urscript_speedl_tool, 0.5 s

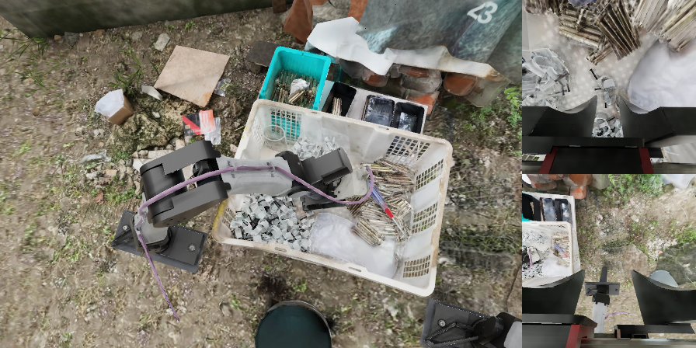R 462 561 99, 12 87 47, 96 1 -28, 87. L 21 934 150, 39 92 -7, 5 -10 -99, 39. Camera 1196, -13 97 22, 99 13 0

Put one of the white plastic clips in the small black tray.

speedl(in_tool([0.000, 0.000, 0.000, 0.00, 0.00, 0.00]), a=5) # right
rq_move(0) # right
speedl(in_tool([-0.003, -0.001, 0.005, 0.00, 0.00, 0.00]), a=5) # left
rq_move(139) # left
